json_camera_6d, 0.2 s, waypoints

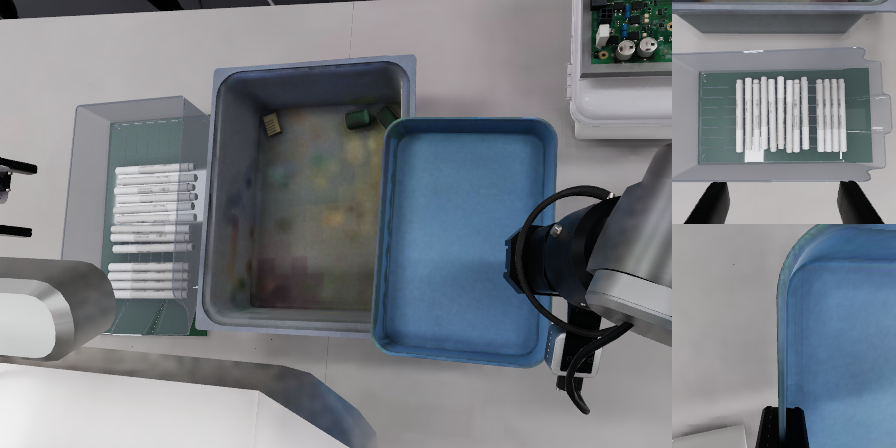R 223 42 641, 1 12 99, -100 -7 2, 2. L -401 -30 778, 63 11 77, -1 99 -14, 70. Camera 856, -26 -14 -96
{"right": {"position": [0.223, 0.042, 0.641], "rotation": [-0.076, 0.990, -0.119, -0.997, -0.074, 0.024], "gripper": 0.002}, "left": {"position": [-0.401, -0.030, 0.778], "rotation": [0.779, -0.082, -0.621, -0.006, 0.990, -0.138], "gripper": 0.070}}

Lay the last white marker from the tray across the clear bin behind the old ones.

{"right": {"position": [0.281, 0.064, 0.670], "rotation": [-0.102, 0.988, -0.117, -0.994, -0.098, 0.043], "gripper": 0.000}, "left": {"position": [-0.401, -0.030, 0.778], "rotation": [0.779, -0.082, -0.621, -0.006, 0.990, -0.138], "gripper": 0.070}}
